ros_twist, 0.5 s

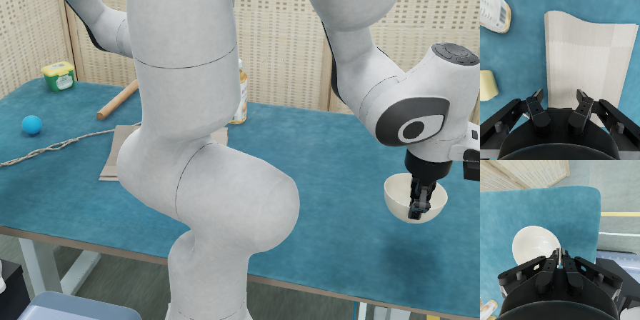R 330 -524 133, 17 1 -98, -98 -7 -17, 5. L 593 103 56, -4 0 -100, -96 -29 4, 72. Camera -507 -474 739, 79 28 -54, 33 -94 0

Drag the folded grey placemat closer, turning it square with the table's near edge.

right_twist: {linear: {x: 0.000, y: 0.000, z: 0.000}, angular: {x: 0.00, y: 0.00, z: 0.00}}
right_gripper: {position: 0.000}
left_twist: {linear: {x: 0.000, y: 0.000, z: -0.027}, angular: {x: 0.00, y: 0.00, z: 0.00}}
left_gripper: {position: 0.072}
